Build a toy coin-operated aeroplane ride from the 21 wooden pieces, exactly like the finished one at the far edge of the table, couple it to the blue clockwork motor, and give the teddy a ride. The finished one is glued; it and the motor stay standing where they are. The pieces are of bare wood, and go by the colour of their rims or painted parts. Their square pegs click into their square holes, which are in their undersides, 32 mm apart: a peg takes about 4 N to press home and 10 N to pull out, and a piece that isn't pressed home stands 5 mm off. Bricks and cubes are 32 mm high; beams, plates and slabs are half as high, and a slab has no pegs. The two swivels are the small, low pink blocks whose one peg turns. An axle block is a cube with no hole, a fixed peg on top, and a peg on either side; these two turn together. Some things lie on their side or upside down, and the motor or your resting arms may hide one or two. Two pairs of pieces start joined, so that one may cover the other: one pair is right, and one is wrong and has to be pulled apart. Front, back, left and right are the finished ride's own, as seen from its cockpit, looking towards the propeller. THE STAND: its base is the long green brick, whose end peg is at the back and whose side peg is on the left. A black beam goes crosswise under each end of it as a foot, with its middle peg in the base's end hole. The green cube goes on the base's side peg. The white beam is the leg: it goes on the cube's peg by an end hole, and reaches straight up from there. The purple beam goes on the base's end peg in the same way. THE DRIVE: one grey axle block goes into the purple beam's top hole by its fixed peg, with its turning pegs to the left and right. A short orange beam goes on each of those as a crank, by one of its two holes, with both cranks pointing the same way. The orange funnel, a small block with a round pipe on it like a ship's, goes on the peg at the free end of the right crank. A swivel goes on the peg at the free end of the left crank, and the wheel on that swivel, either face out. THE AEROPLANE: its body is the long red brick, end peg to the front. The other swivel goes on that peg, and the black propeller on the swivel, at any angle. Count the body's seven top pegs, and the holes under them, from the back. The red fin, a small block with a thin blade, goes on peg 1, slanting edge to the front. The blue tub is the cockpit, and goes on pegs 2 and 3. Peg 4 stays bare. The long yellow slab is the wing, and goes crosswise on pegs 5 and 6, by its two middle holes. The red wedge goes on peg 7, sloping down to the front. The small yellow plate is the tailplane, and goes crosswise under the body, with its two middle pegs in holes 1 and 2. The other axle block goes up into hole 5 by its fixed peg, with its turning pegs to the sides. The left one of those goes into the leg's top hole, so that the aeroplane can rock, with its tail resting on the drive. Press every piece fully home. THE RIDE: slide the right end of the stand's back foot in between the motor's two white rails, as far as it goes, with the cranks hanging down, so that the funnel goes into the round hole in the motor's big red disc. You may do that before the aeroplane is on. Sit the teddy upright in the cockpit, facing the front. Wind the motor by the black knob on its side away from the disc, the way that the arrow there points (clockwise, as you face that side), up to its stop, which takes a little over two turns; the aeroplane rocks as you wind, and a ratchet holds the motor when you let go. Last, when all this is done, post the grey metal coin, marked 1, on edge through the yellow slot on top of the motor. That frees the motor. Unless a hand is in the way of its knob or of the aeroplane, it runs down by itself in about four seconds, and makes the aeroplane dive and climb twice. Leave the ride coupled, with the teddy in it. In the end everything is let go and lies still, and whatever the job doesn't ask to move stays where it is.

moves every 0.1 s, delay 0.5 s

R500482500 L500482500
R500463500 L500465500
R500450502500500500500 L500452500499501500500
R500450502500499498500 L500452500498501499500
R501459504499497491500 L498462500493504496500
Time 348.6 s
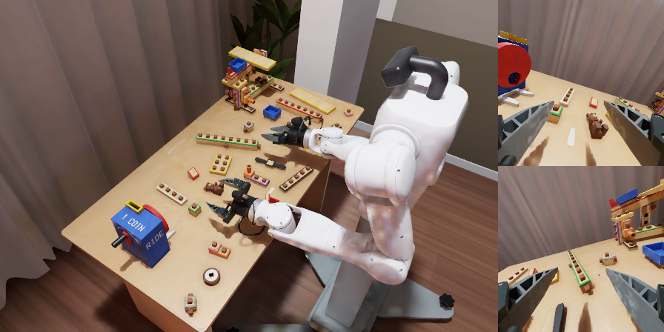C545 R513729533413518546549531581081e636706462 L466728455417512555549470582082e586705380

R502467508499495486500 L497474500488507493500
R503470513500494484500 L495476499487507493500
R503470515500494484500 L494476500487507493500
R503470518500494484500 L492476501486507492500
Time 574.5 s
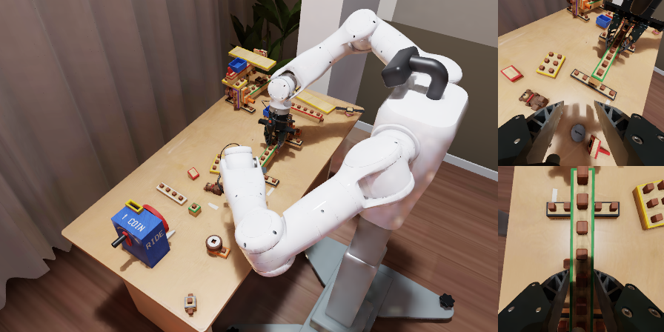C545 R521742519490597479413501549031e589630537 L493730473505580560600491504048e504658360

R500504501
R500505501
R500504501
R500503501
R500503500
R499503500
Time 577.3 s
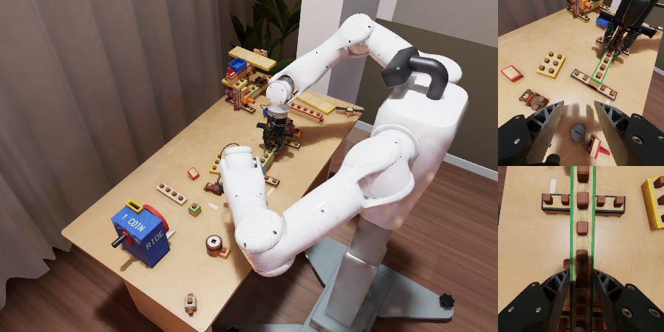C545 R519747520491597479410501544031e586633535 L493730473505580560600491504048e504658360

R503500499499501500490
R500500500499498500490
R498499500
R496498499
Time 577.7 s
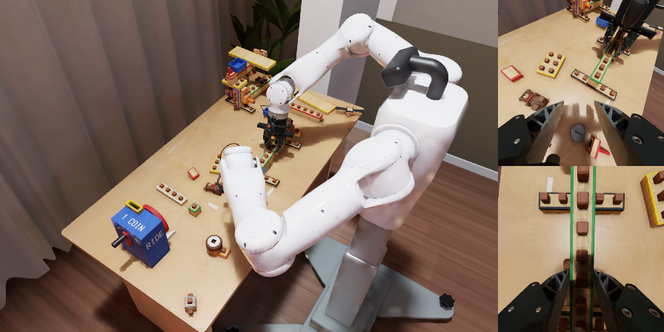C545 R520747520491598481412501548031e586633536 L493730473505580560600491504048e504658360

R497499499
hold
hold
hold
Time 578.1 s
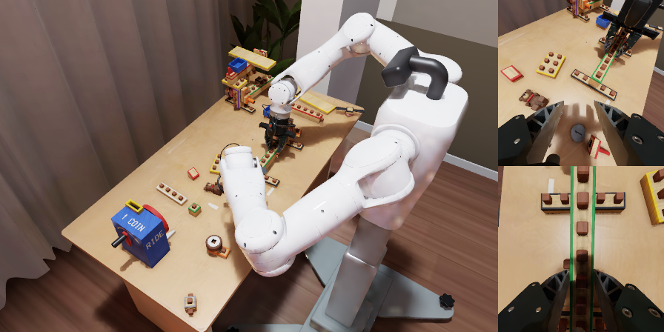C545 R521747520490598480413501549031e588633536 L493730473505580560600491504048e504658360

hold
hold
hold
hold
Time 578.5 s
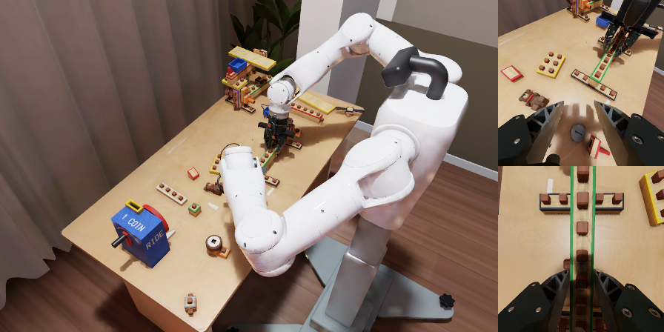C545 R521747520491598480413501549031e587632536 L493730473505580560600491504048e504658360

R500494500
R500488500
R500490500
R500495501
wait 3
R500496500
R500492500
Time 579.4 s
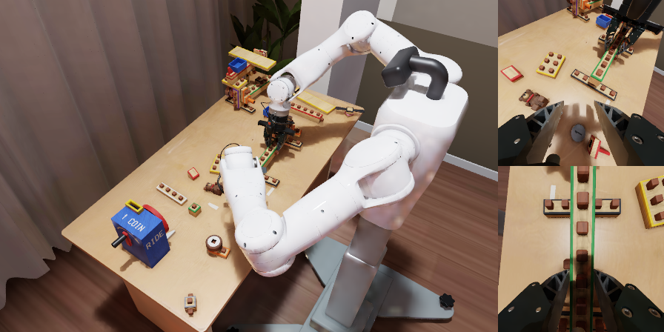C545 R520744520491598480413502549031e588631536 L493730473505580560600491504048e504658360

R500494500
R499497501
hold
hold
R501504499501500500490
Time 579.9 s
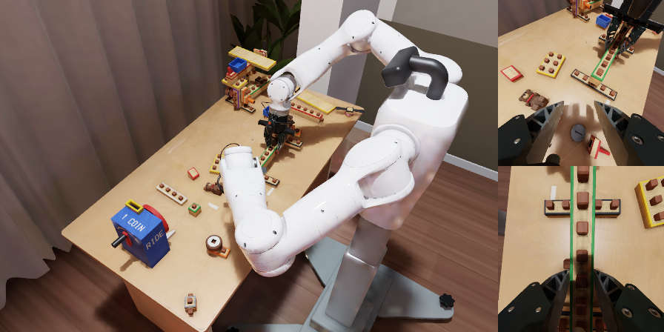C545 R521743519491598480413502549031e588630536 L493730473505580560600491504048e504658360

R502507499502500499490
R502508498
R502507498
R501506500
R500505501
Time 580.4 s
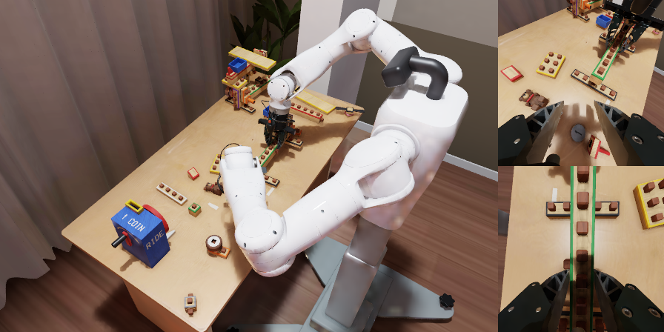C545 R521742520491598480413502549031e588630536 L493730473505580560600491504048e504658360

R500504501
R501504501
R501504501
R500504501
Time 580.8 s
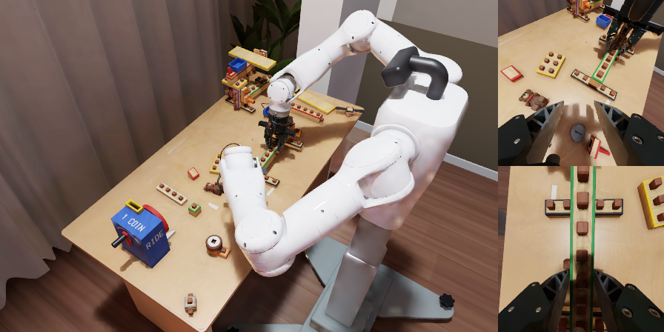C545 R521744519491598481413502549031e587630536 L493730473505580560600491504048e504658360

R500504501
R499504501
R499504501
R500503501
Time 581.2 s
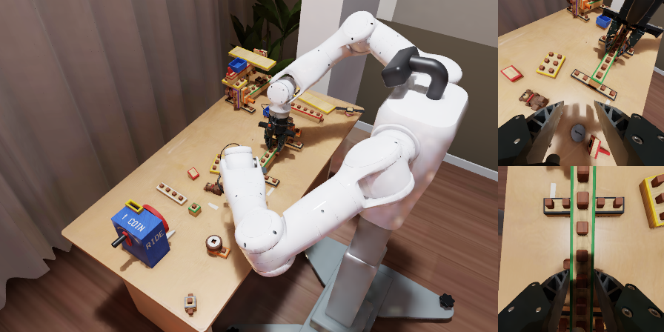C545 R521745519492598481413502549031e587631536 L493730473505580560600491504048e504658360

R500502501
R500502501
hold
hold
